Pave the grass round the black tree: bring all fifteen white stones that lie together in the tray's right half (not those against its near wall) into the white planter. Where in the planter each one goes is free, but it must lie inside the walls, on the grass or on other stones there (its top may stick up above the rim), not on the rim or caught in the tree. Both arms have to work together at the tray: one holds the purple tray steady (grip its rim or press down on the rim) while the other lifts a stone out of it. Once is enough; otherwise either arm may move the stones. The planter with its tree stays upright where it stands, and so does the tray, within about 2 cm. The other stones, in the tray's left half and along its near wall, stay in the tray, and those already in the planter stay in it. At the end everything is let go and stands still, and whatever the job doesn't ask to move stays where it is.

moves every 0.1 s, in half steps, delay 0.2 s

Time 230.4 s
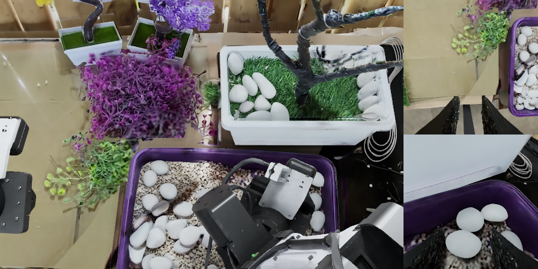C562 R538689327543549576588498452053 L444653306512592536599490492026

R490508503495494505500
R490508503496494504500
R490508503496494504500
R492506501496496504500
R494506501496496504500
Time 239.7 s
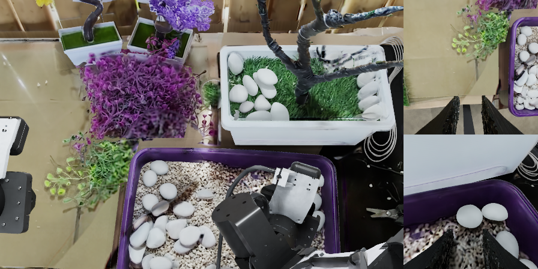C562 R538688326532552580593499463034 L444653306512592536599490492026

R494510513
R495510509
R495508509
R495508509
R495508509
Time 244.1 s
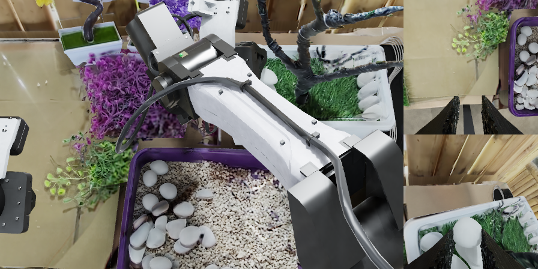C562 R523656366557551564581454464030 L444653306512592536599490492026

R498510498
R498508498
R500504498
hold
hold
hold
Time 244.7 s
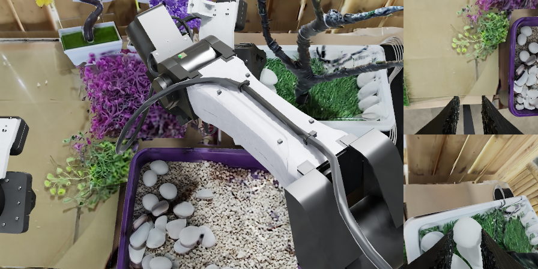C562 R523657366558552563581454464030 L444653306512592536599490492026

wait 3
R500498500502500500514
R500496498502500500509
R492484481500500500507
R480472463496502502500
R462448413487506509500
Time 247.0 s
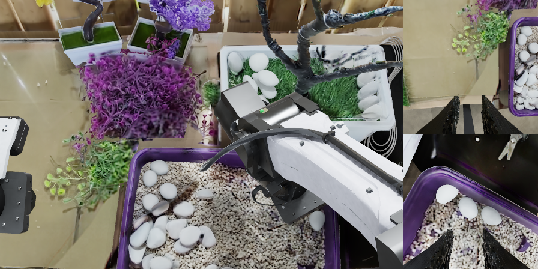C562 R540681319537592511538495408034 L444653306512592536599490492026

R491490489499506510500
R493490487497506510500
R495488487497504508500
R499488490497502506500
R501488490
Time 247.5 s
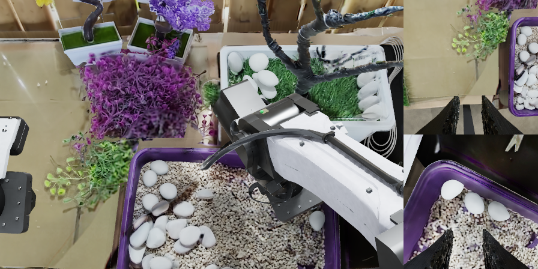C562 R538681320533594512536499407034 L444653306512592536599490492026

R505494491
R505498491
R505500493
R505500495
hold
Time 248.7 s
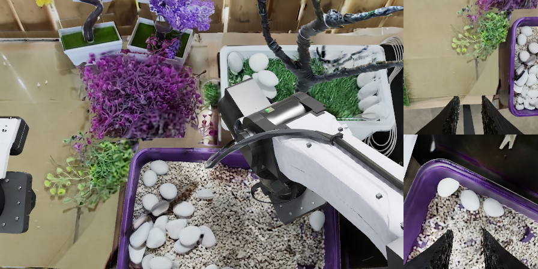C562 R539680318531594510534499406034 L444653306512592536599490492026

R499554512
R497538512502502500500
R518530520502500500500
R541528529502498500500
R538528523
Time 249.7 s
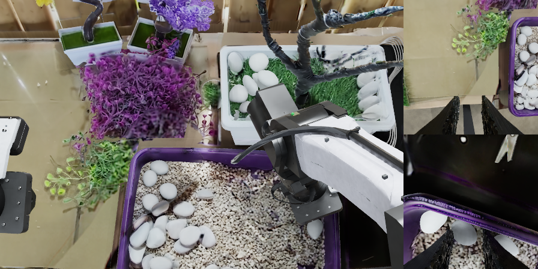C562 R547688319532595507525499403034 L444653306512592536599490492026

R495518509500492496500
R495520509500492498500
R497518510500494498500
R499514506
R500508504
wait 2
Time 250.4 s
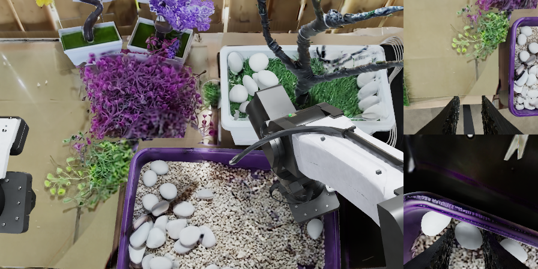C562 R546690321531595508527499404034 L444653306512592536599490492026

hold
hold
R502498498500500496466
R502498498500500496466
R500498498500500498473
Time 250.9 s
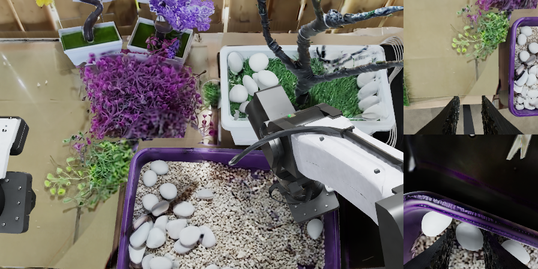C562 R546691321531595508528499404031 L444653306512592536599490492026

R500500498500500500473
R500500498498500500473
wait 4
R501482492496502500490
R502464486
R496424481491492493490
R492386479487484486490
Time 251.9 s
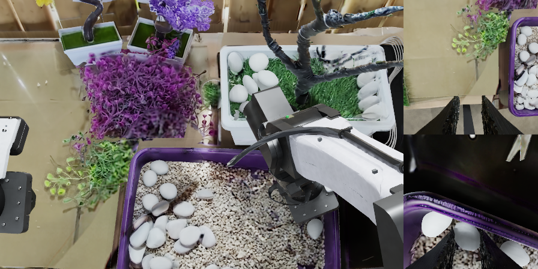C562 R546691321533594508528499404027 L444653306512592536599490492026

R460350495492456469490
R433330508493430455490
R406336525501410444490
R403354539503404436490
R411384572512406429490
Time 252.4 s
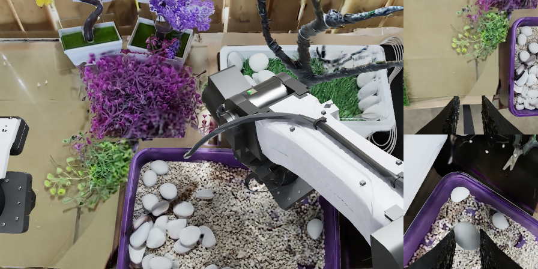C562 R535671323542589516550491414027 L444653306512592536599490492026

R412398602522408428490
R439434624530428447490
R460466638534444468490
R490498604524468485490
R514522566513488491490
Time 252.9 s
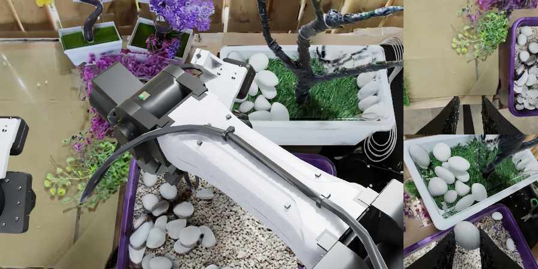C562 R515654337551569552584473453027 L444653306512592536599490492026

R518516538508498497490
R509502527508500501490
R501492524510500503490
R502490520509502505490
R502490518509502505490
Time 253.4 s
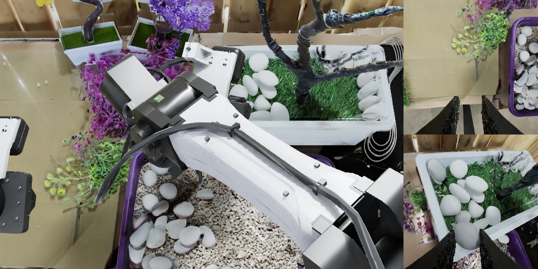C562 R516658344550564558587468462027 L444653306512592536599490492026

R504492519509502505490
R504492517510502503490
R505492511506502503490
R501492506
R500494502
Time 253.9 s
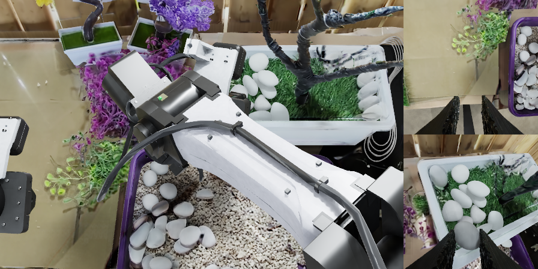C562 R516658346549563560587470460027 L444653306512592536599490492026

R498494500
R498494500
R500494500
R500494500
R500494500
R500494500
R500494500
R500494500
R500494500
R500496500
R498494500
R498494500
R498496500
R498496502
R498494502
R498494500502500500514
R498494500502500500509
R484484480494488501507
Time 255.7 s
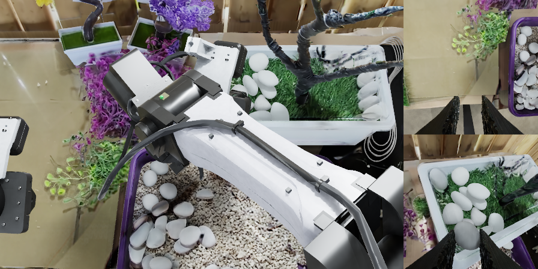C562 R516658347549563561587471460027 L444653306512592536599490492026

R472474463487476505500
R463478433471440509500
R459496407454406513500
R476530393439388507512
R485546402435380505512
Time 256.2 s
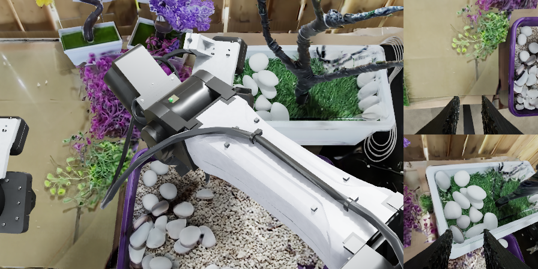C562 R516652342540567563592471472036 L444653306512592536599490492026

R502566410432380498507
R522576412430380492500
R531576411429380488500
R537576404428378482500
R548578401428380476500
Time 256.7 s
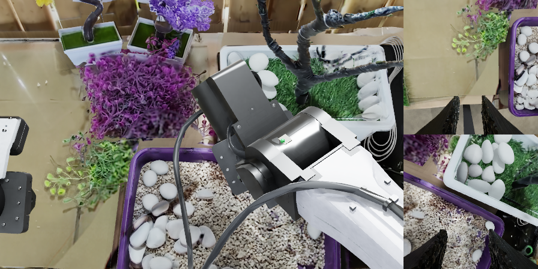C562 R522655326506588548587472540047 L444653306512592536599490492026

R558580400429382470500
R569590407430386462500
R580602415429390455500
R565620427436414462500
R549624439447438470500
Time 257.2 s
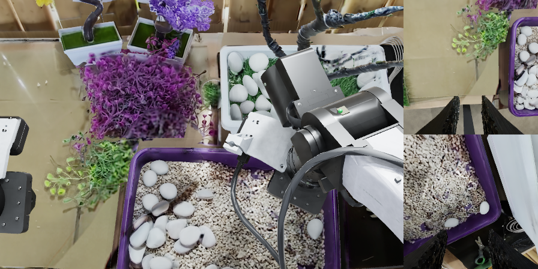C562 R536663317506598520540479589047 L444653306512592536599490492026

R528594453462462483500
R512560469477478493500
R502536482486488500500
R500530480486494500500
R501530476486496502500
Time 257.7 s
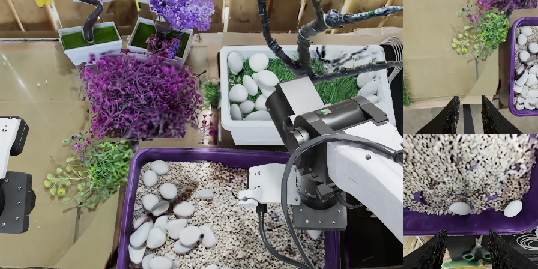C562 R544677311518598503508495600047 L444653306512592536599490492026

R499530476486498502500
R499528476486498502500
R496522483488500503500
R493512489494500503500
R493504493
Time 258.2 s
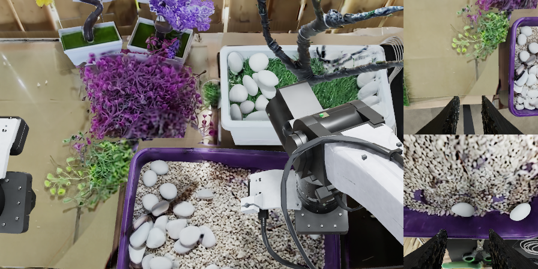C562 R545679310520598500506499600047 L444653306512592536599490492026

R495500495
R496498498
hold
hold
hold
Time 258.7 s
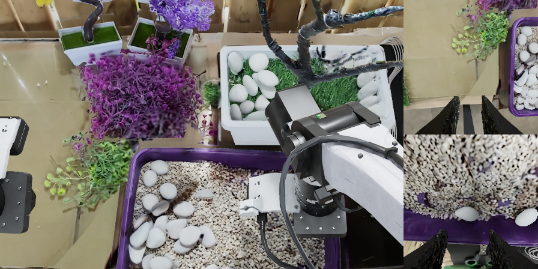C562 R544681309519598498506501600047 L444653306512592536599490492026

hold
R497530508504500502500
R494562515508500503500
R497570510506500503500
R499560508502500500500
R497532508
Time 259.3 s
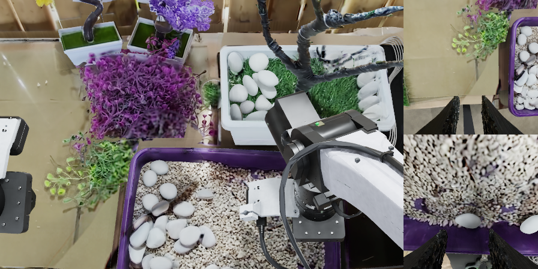C562 R544685308518598498506501600047 L444653306512592536599490492026

R497514508502500500500
R500508504
R500506502
R500506502
R500506502
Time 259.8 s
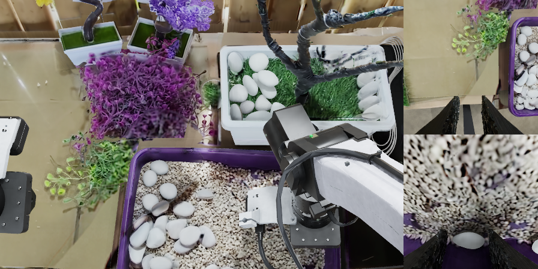C562 R544690308518598498506501600047 L444653306512592536599490492026

R500506502
R500506502
hold
hold
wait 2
R500498500500500500474
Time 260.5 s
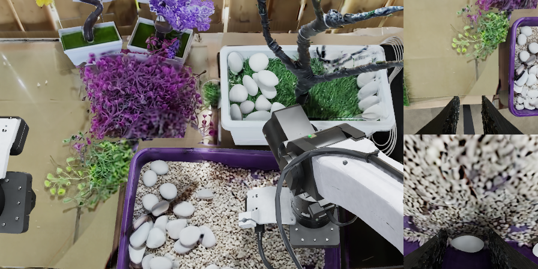C562 R544691308518598498506501600047 L444653306512592536599490492026

R500498500500500500474
R503482494498500500465
R503464488496500498469
R503424488495496491470
R501384488496492485470
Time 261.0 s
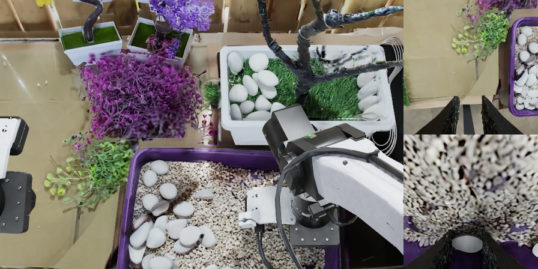C562 R544691308518598498506501600031 L444653306512592536599490492026

R485348528509476471490
R473330555519460454490
R460340586527446443490
R458362602528440437490
R465404625524440436490
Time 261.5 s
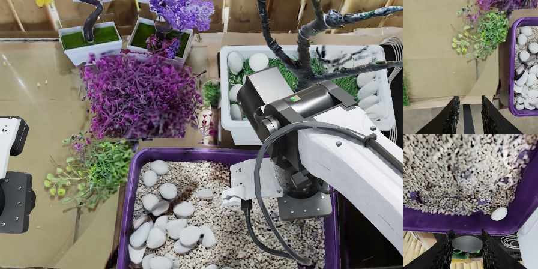C562 R537671317526596508494493600031 L444653306512592536599490492026

R467424643525440440490
R482460639521452456490
R489488626520464470490
R502508585514480482490
R514512556510492487490
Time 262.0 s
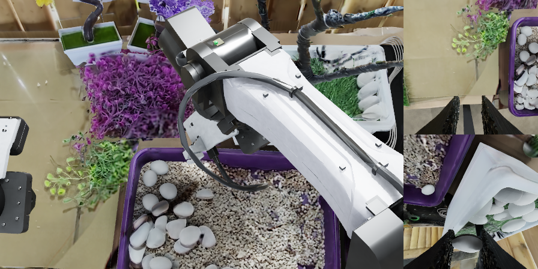C562 R526659342542584534457485589031 L444653306512592536599490492026

R518504536509498491490
R515500524507500493490
R510492517507500493490
R509490513507500493490
R511490513507500493490
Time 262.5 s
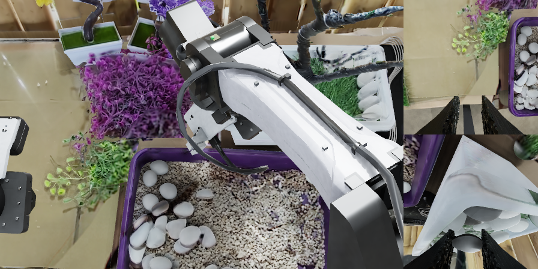C562 R526662349543582538451485586031 L444653306512592536599490492026

R511490511507500493490
R509492511507500493490
R507494507505500495490
R505496505
R504498500
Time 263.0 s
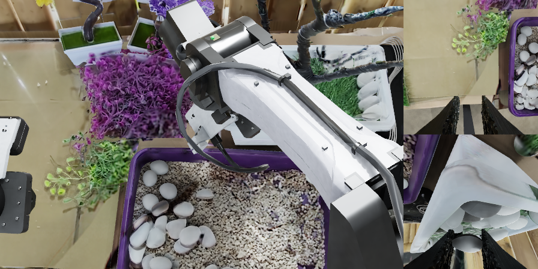C562 R527662350545580540451485586031 L444653306512592536599490492026

hold
hold
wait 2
R500500498498500502514
R498498498498500502509
R494482479500502502507
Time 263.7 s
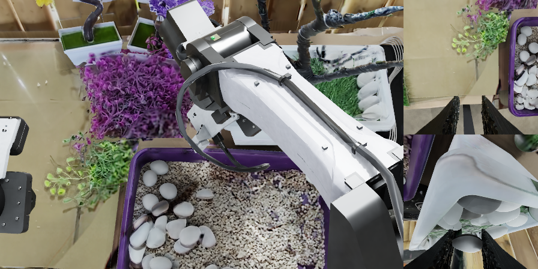C562 R528661350546579540450485585031 L444653306512592536599490492026

R486466462
R490458416508512519500
R497450371514520534500
R522474366523530559481
R540514378523536577481
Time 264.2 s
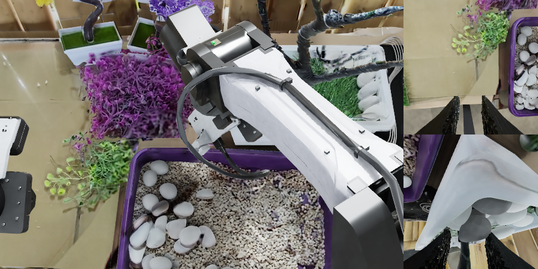C562 R529660346546579541453483587039 L444653306512592536599490492026

R549562457528540584490
R549586528534542585500
R528590552527534564500
R509584543519524543500
R481540538517510530500
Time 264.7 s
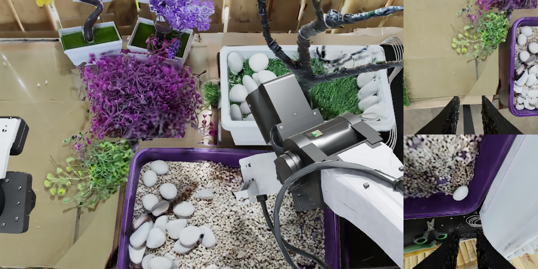C562 R546671325530588537484466593021 L444653306512592536599490492026

R470518529513504524500
R471498523512502519500
R476492517508502517500
R479496512506502515500
R481496510504502515500
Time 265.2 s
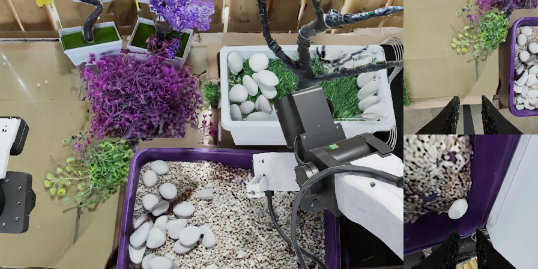C562 R548679329524588541494460591021 L444653306512592536599490492026

R483496508505502511500
R489496505503502508500
R494496503
R496496502
R498496502
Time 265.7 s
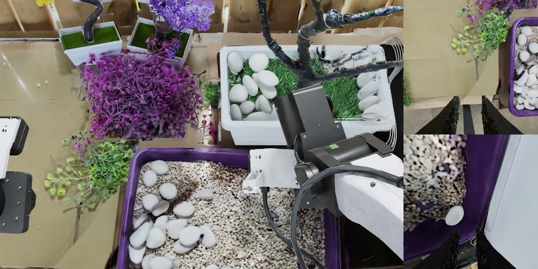C562 R546680330519589542497458591021 L444653306512592536599490492026

R500496502
R500496502
R500496502
R500496502
R500496502
R500496502
R500496502
R500496502
R500496502
R500496502
R500496502
R500496502
R500496502
R500496502
R502516514504498498485
R505536527508498499485
R507548523504498498494
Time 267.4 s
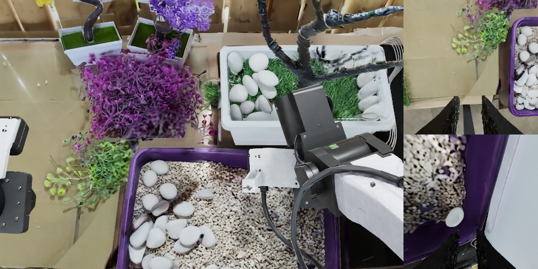C562 R545680330518589542498458591016 L444653306512592536599490492026

R513564506
R516560488491498495500
R500500500500500500500
hold
hold
